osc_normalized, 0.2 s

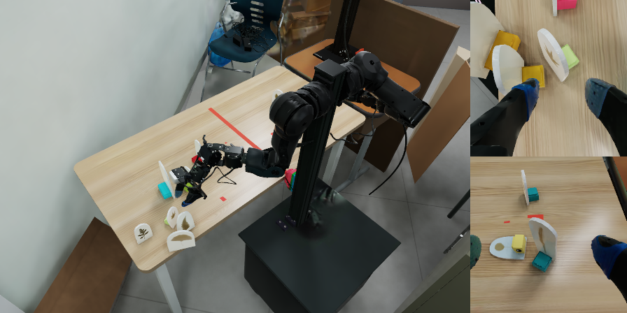R 191 -328 197, 91 -2 -42, -3 -100 -1, 95. L 195 432 100, 2 68 -73, 99 -9 -6, 42. Camera -435 716 1048, 52 -43 -74, -64 -77 0

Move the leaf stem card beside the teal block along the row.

[0.002, 0.006, -0.003, 0.002, 0.000, -0.008, -1.00, -0.002, -0.002, 0.004, 0.005, -0.005, -0.006, 0.15]
